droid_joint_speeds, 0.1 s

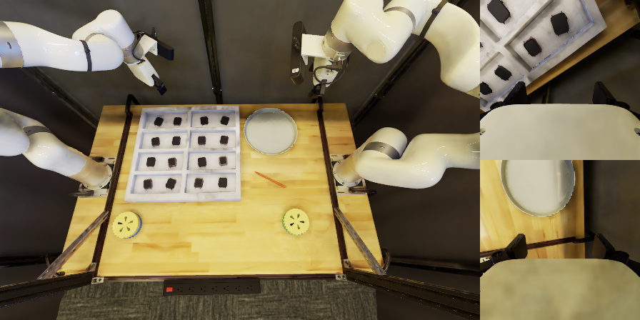R joints -40 -43 -42 -7 78 -32, 217 -324 323, 18 1 -98, 98 -11 18, 89. L joints 52 -12 -45 -2 52 -1, 324 269 191, 5 -7 -100, 60 80 -3, 89. Camera -284 -73 886, 37 0 -93, -1 -100 0

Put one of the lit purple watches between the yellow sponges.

[0.00, 0.00, 0.00, 0.00, 0.00, 0.00, 0.00, -0.25, 0.29, 0.09, 0.09, -0.29, -0.89, 0.00]
